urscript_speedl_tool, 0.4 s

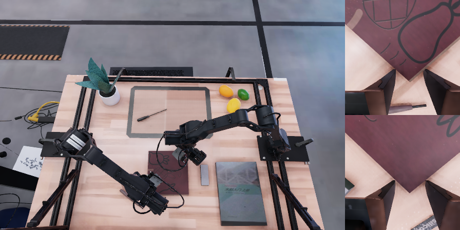R 66 986 281, -6 100 -6, -71 0 70, 43. L -99 987 99, 6 100 7, 71 0 -70, 41. Camera 1001, 0 90 43, 100 -1 0

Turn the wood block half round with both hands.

speedl(in_tool([0.003, -0.033, 0.004, -0.03, -0.02, 0.32]), a=5) # right
rq_move(119) # right
speedl(in_tool([0.003, -0.033, 0.002, -0.02, -0.01, 0.28]), a=5) # left
rq_move(126) # left
